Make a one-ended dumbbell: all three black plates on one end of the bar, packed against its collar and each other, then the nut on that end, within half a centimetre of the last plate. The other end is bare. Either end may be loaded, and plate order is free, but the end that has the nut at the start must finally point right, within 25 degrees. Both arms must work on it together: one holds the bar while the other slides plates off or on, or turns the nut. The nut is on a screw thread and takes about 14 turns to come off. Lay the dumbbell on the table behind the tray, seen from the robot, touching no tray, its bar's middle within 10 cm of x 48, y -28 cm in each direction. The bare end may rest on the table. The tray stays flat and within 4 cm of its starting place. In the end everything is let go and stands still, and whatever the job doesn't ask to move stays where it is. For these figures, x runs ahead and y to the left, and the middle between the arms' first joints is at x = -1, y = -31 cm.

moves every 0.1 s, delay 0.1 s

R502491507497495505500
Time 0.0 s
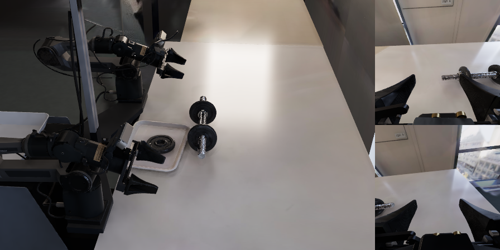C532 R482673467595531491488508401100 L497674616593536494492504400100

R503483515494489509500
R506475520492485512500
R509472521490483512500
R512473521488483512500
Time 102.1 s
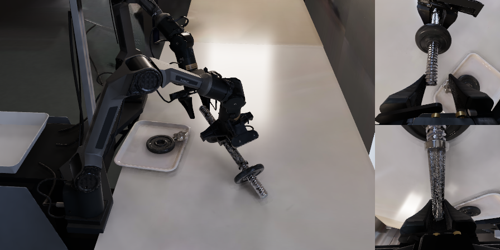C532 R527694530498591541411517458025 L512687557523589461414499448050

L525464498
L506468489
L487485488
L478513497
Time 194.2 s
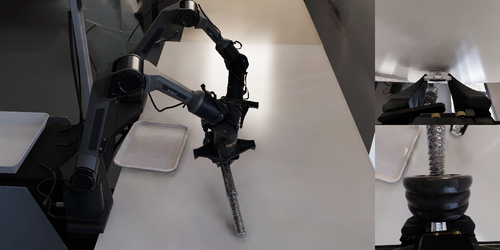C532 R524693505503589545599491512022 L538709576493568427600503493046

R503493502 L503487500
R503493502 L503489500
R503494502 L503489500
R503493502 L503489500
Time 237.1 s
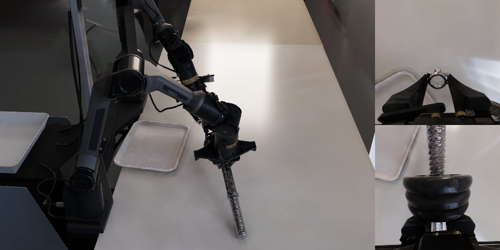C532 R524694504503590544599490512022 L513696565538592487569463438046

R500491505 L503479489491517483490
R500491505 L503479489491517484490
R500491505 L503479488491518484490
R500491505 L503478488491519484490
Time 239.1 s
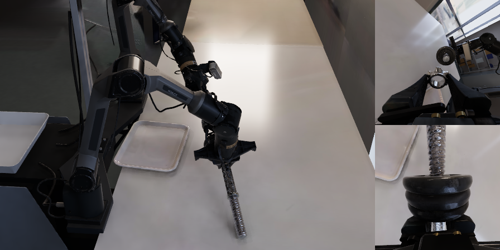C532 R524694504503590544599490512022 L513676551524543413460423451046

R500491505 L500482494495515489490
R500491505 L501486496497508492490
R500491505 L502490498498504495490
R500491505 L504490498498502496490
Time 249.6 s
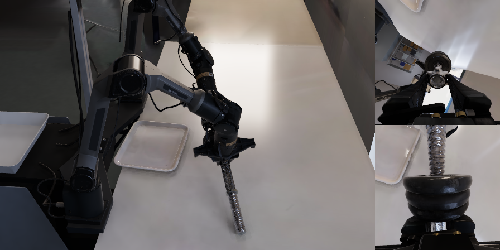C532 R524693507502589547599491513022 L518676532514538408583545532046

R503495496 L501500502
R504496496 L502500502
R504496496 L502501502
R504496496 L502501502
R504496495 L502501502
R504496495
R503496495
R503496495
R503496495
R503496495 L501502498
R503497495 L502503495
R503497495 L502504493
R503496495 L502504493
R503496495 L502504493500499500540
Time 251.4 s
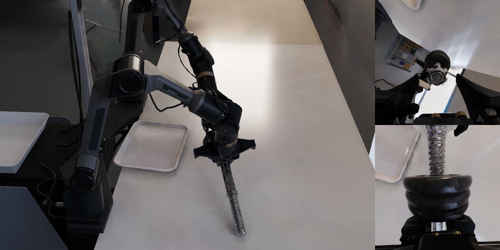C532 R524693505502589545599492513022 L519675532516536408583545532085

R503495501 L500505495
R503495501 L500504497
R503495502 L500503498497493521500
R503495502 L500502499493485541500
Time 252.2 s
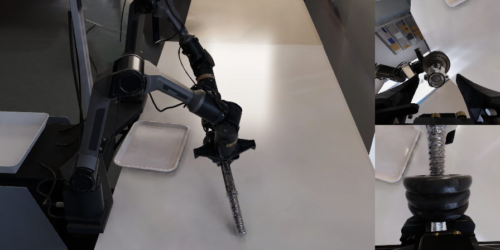C532 R524693505502589545599492513022 L520676531515538409525588540085

R503495502 L498501499489476565500
R503495502 L498501500489476565500
R503495501 L498501500489476565500
R503495501 L498502500489476565500
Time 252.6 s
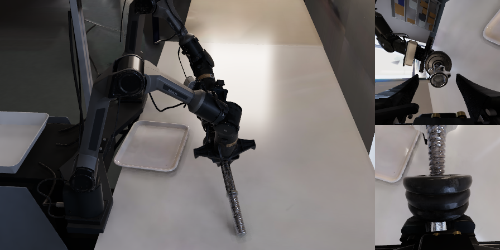C532 R524693505502589545599492513022 L520676531515537408451583526085

R503495501 L498502500489476565500
R503495502 L498502500489476565500
R503495502 L498503501489476565500
R503495501 L497503501489476565500
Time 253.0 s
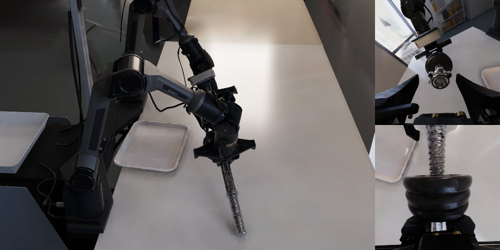C532 R524693505502589545599492513022 L521676530515536408405531497085

R503495501 L497503501489476565500
R503495502 L497503501489476565500
R502495502 L497503501489476565500
R503495501 L497503501489476565500
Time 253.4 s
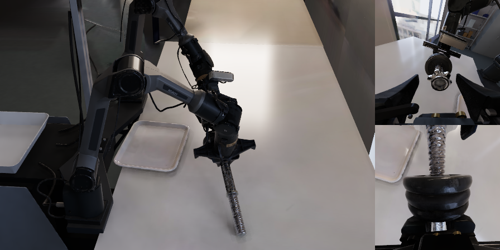C532 R524693505502589545599492513022 L521677530516536408413460470085

R503495501 L496503501490477565500
R503495502 L496502501490477564500
R503495502 L497502500494483547500
R503495501 L496501500498490529500
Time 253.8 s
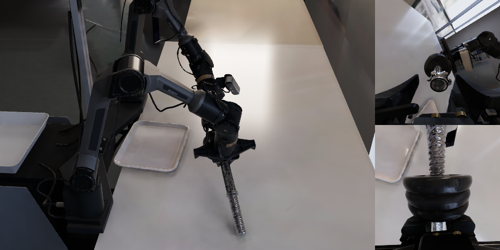C532 R524693505502589545599492513022 L521678531517536408470413460085

R503495501 L496500500500496513500
R503495502 L497498500501499505500
R503495501 L498496500
R503495501 L497496499
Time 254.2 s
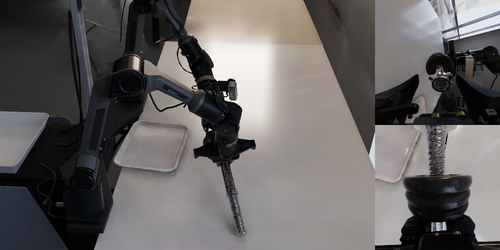C532 R524693505502589545599492513022 L521679531516539409483410459085

R503495502 L497495499
R503495502 L497495500
R503495501 L498496500
R503495501 L499498500
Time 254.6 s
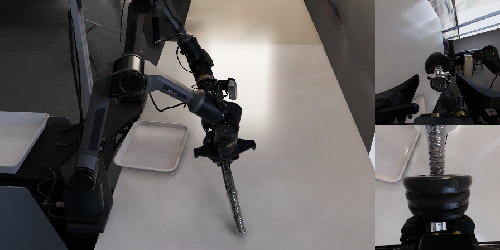C532 R524693505502589545599492513022 L520678531516539409482411459085

R503495502
R503495502
R503495501
R503495501 L499501497499498502500
R503495502 L497502495498497504500
R503495502 L496503493498496505500
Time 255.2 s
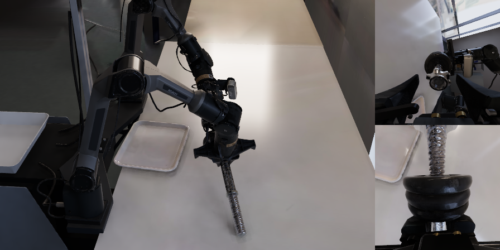C532 R524693505502589545599492513022 L520678530516538409482410459085

R503495501 L496504494497494506500
R503495501 L497506497498495506500
R503495502 L498506500499496504460
R503495502 L499505501500498503460
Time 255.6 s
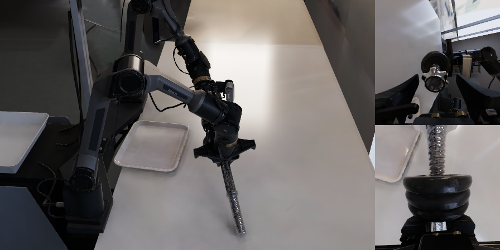C532 R524693505502589545599492513022 L519677527518536409488409461070

R503495501 L499506502501498502461
R503495502 L499505501501499502480
R503495501 L498502500499500501486
R502495501 L498502500499500501486
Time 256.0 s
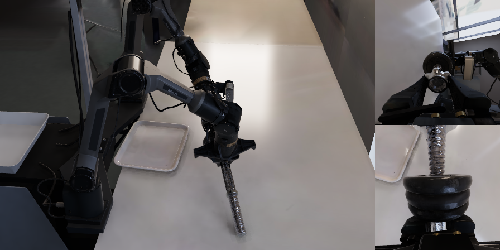C532 R524693505502589546599492513022 L519679528519538409489409460045

R503495501 L498502500499500501486
R503495501 L498502500504508480490
R502495501 L498502500508517459490
R502495502 L498502499512523443490
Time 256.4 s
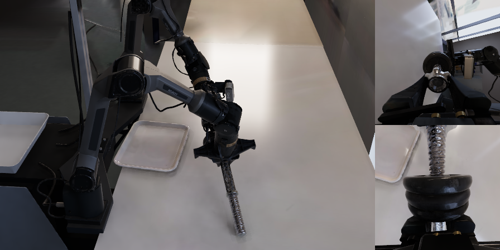C532 R524693505502589545599492513022 L519679528519537409470414458045

R503495502 L498501499513525438490
R503495501 L499501499513525437490
R503495501 L499500498513526437490
R503495501 L498500498512526437490
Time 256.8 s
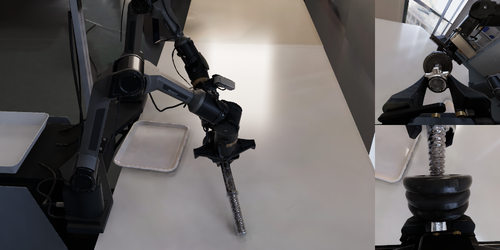C532 R524693505502589546599491513022 L520679528519538410413463466045

R503495501 L498499498512526436490
R503495501 L498499498512527436490
R503495501 L498499497512527436490
R504495501 L497498497512527437490
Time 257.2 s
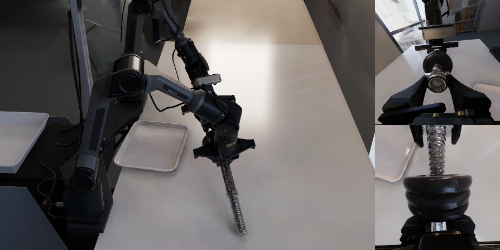C532 R523693506501589545599491515022 L520678528519539410406535495045

R504495501501503499490 L497499497512527437490
R504495501501503499490 L497499497512527436490
R505495501501503499490 L497499497513528435490
R505495500501503499490 L496500497514528434490
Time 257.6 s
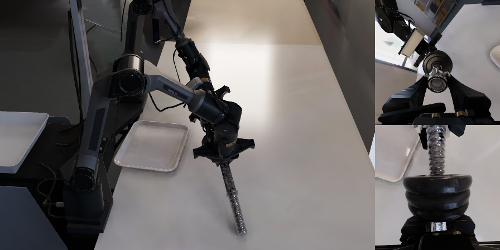C532 R523693506501589546599491515022 L520678527520538410453585525045

R505495500501503499490 L496501497514528434490
R505495500501503499490 L496501497515528434490
R505495500501503499490 L496502498515528434490
R505495500501503499490 L497503498516528433490
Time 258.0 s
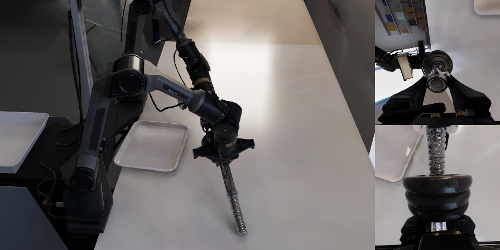C532 R523693506501589545598491515022 L519677527520537409527587541045

R505495500502504499490 L497504499516528432490
R505495500502504499490 L498504500512519453490
R505495500502504499490 L498505500508511475490
R505495500502504500490 L499505501505504492490
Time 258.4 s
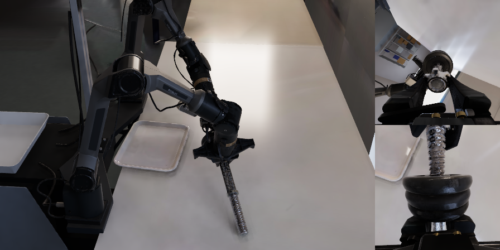C532 R523693506501589545598491516022 L518677526519536409577552537045

R505495500501504500490 L499505501504502497490
R505495500502504500490 L499505501503502498490
R505494500502504500490 L499505501503502498490
R505495500502504499490 L499505501503501499490
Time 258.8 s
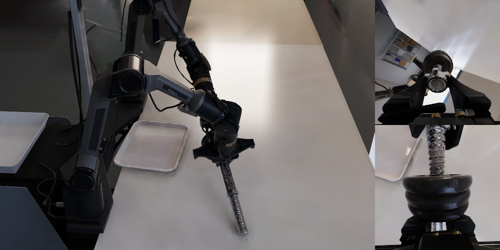C532 R523693506501589545598491516022 L518677526519537409578550536045

R505494501502504500490 L500504501
R505494501502504500490 L500504501
R505494501502504499490 L500504501
R505494501502504499490 L500503501
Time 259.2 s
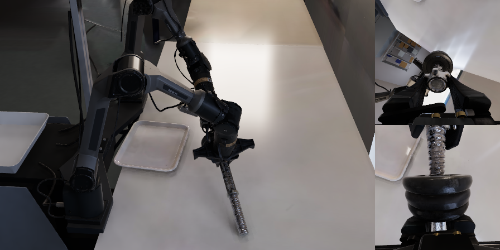C532 R523693506501589545598491516022 L518678526518537409579549536045

R505494501502504500490 L500503501
R505494501502504500490 L500503501
R505494501502504499490 L500503501
R505494501502504499490 L500502501
R505494501502504500490
R505494501502504500490
R505494501502505499490 L500501501500500500534
R505494501502505499490 L500501500500500500534
R505494501502504499490 L499499500499500500523
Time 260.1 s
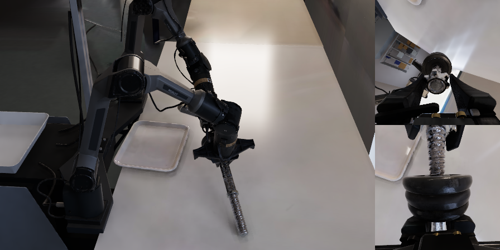C532 R523693505501589545599491515022 L518680527518541411580547538074

R504494501502503499490 L500494497497500500505
R503494502 L501493497497500500500
R503494502 L501493497497500500500
R503494502 L501494498497500500500
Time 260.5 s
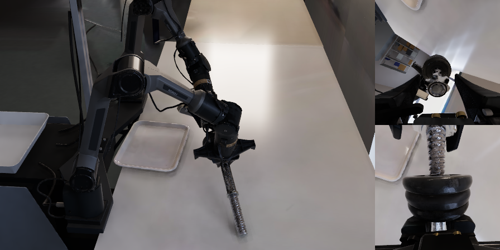C532 R524693505502589545599491514022 L517680527518541411580547538078

R503494502 L501494498493492519500
R503494502 L501496499491485538500
R503494502 L501498500489479552500
R503494502 L501499501488477557500
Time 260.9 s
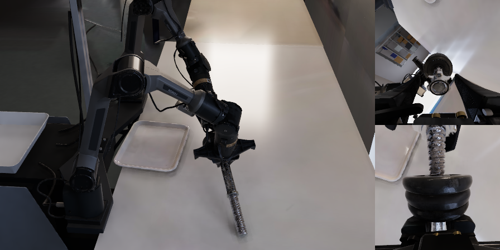C532 R524693505502589545599491514022 L517679527518539410556572542078

R503494502 L500499501488477559500
R503494502 L500500501488477559500
R503494502 L499501501488477560500
R503494502 L499501502488477560500
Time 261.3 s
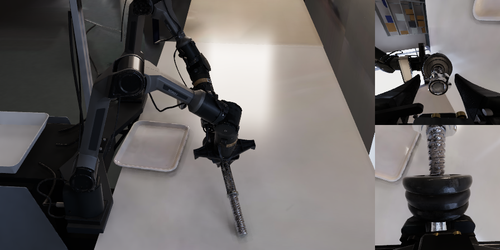C532 R524693505502589545599491514022 L518678526517539409489592537078

R503494502 L499501502488477560500
R503494502 L499500502488477559500
R503494502 L500500502488477559500
R503494502 L499500501488477559500
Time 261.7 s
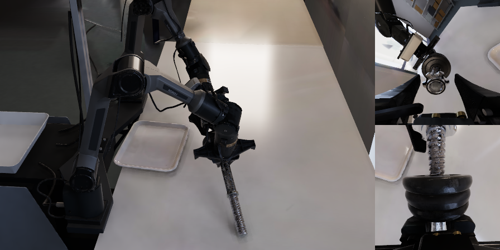C532 R524693505502589545599491514022 L518678527517538409427566514078

R503494502 L499499501488477559500
R503494502 L499499502488476560500
R503494502 L500499502492482544500
R503494502 L500499502497488528500
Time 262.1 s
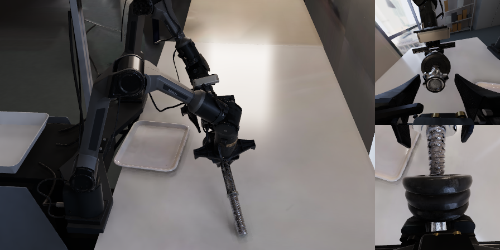C532 R524693505502589545599491514022 L519679527517538409401509486078

R503494502 L500498502500494513500
R503494502 L501499502501497505500
R503494502
R503494502
